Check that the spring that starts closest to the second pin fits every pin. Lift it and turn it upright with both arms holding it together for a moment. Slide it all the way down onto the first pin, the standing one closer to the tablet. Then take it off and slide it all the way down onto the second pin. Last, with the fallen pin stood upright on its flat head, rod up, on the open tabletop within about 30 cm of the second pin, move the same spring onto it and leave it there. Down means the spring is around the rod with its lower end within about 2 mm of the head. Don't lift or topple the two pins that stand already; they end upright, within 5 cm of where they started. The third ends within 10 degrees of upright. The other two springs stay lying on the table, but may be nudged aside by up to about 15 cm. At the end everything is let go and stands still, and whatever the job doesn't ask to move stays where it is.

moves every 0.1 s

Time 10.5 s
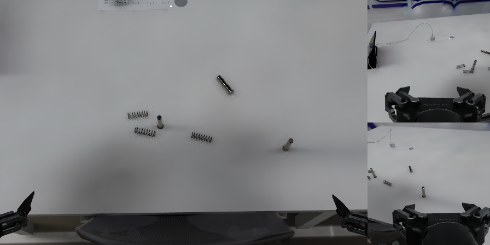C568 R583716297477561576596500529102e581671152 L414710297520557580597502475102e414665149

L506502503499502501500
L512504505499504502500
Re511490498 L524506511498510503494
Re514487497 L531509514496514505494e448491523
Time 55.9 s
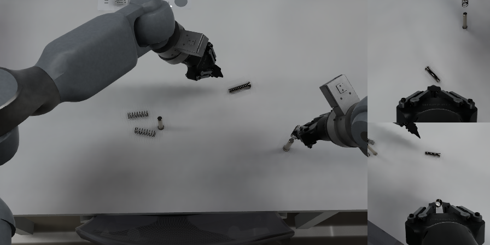C568 R561728330481593531585500552016e621591267 L522740370555583507465531412000e426645301

hold
hold
L501500500499498499537
L502500500499497499537
L504500500497492498530
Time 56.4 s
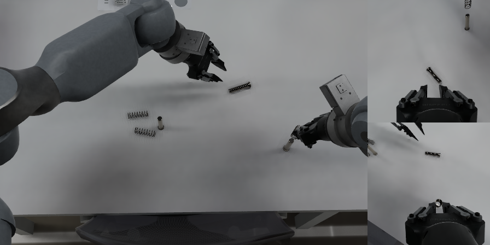C568 R561728330481593531585500552016e621591267 L523739371555583508469530410031e425645301

L505501498494488497511
L506500497493487496500
L507499498493486496500
L508499498493486497500
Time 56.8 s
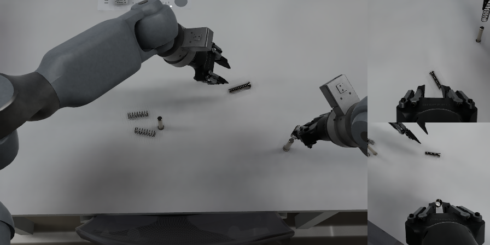C568 R561728330481593531585500552016e621591267 L526739371557581512488522403037e424648300

L509500497493486497500
L509502497493486496500e498516494
L509504496492486496500e499518493
L507507497492485496500
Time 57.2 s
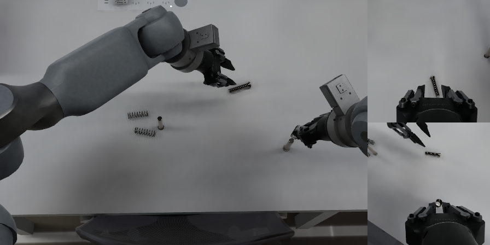C568 R561728330481593531585500552016e621591267 L530739370558580515509512401037e424653298

L507508499493485496500
L506512497494489497500
L504514497496492498500
L503512498497494499500
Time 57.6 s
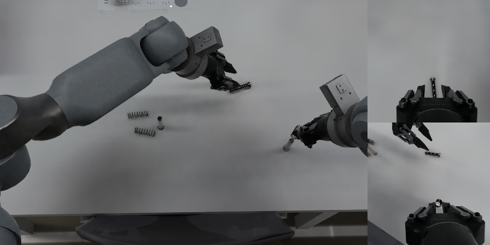C568 R561728330481593531585500552016e621591267 L532743370559579519524505403037e425658296

L502510498497495499500e502501500
L502506499498497499500e502497502
L499507500
L499506501499498500500
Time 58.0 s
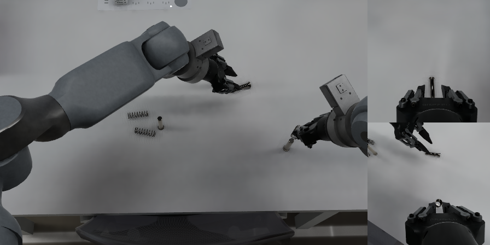C568 R561728330481593531585500552016e621591267 L533745370559579519528503404037e425659296

L500508500
L500509498499498500500
L500507499
L500504498e500496502
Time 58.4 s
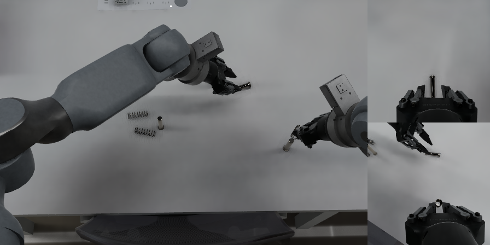C568 R561728330481593531585500552016e621591267 L533747369559579520530502405037e426660296

L500502499e500494502
L498501500
hold
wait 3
L499503500499499500500
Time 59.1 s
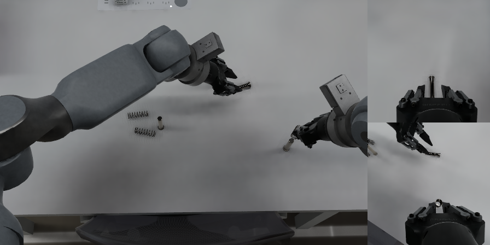C568 R561728330481593531585500552016e621591267 L533747369558579520530502405037e426659297

L499506501
L499508501
L501509499500499500500
L501509499
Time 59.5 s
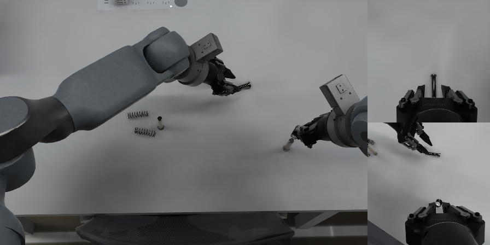C568 R561728330481593531585500552016e621591267 L533750370558579521531502405037e427659296

L502507499e503497502
L502506499500500499494e503495503
L500506501500500500494
L499506501500500501496
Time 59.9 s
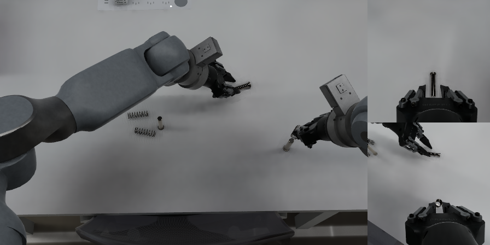C568 R561728330481593531585500552016e621591267 L533753370558579520532501405032e428659297

L501505500
L501505500
L501506500
L500506498
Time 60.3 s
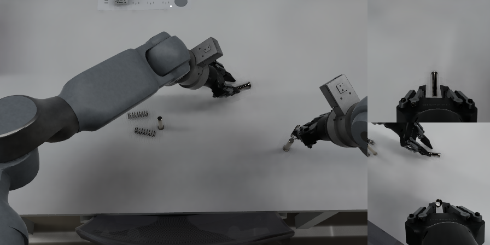C568 R561728330481593531585500552016e621591267 L533754371558579521532502405032e429659297

L501505497
L501504498
L501505499
L501505498
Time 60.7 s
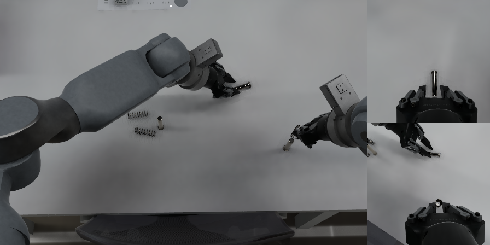C568 R561728330481593531585500552016e621591267 L533755371558579521532502405032e430659297

L501505498e502496502
L501505498e502496502
L500503500
L500500500
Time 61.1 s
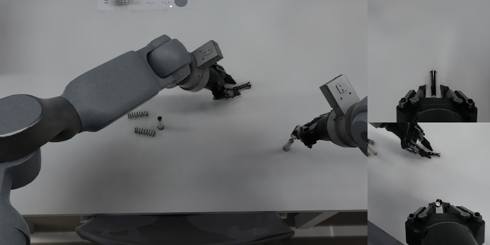C568 R561728330481593531585500552016e621591267 L533756370558579520532501405032e430659297

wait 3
L500501500500500500491
L500501500500500500491
L500500500500500500482
L500500500500500500484
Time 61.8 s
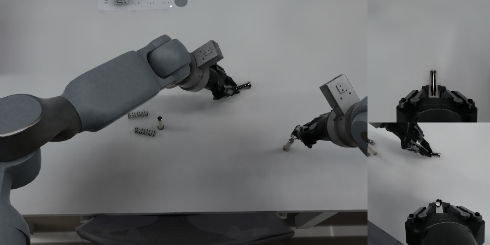C568 R561728330481593531585500552016e621591267 L533756370558579520532501405016e430659297

L500500500500500500486
L500500500500500500490
L500500500500500500491
L500500500500500500495
L500500500500500500495
L500500500500500500495
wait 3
L500493500
